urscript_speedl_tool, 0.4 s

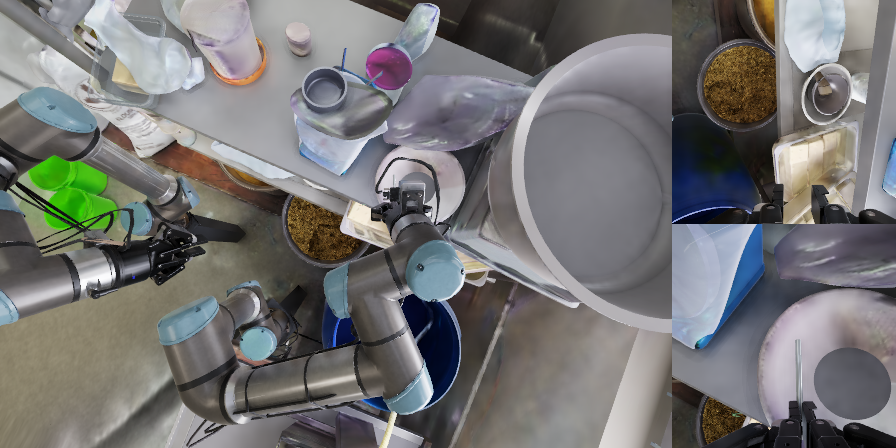R 140 642 106, 3 89 45, 100 -4 2, 5. L -294 597 6, 48 85 23, 39 -44 81, 25. Camera 1187, 0 100 9, 100 0 0

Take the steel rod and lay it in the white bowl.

speedl(in_tool([0.025, 0.067, 0.040, -0.07, 0.01, 0.25]), a=5) # right
rq_move(255) # right
speedl(in_tool([0.000, 0.000, 0.000, 0.00, 0.00, 0.00]), a=5) # left
rq_move(181) # left
